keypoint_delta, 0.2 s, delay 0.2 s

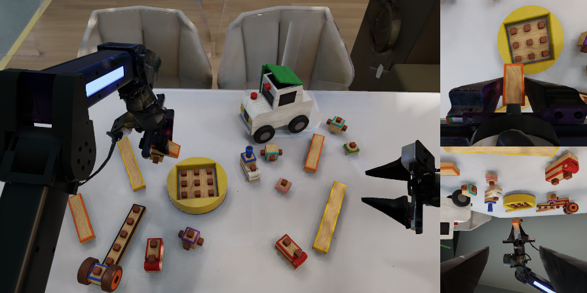R 285 525 341, -84 43 34, -38 -1 -93, 62. L -121 579 490, 22 97 3, -10 6 -99, 31. Camera 702, 0 76 64, 100 0 0

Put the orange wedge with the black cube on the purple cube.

R500500500502500504498500496 L518487484482499509489505443
